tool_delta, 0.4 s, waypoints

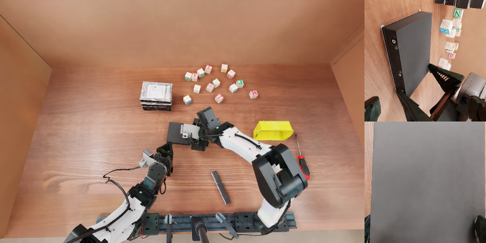R 48 850 283, -44 87 22, 11 -18 98, 89. L -51 790 199, 31 45 84, 5 -89 46, 71. Camera 881, 0 92 38, 100 0 0

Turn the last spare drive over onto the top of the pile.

R476491515513490510497 L500500500500500499499
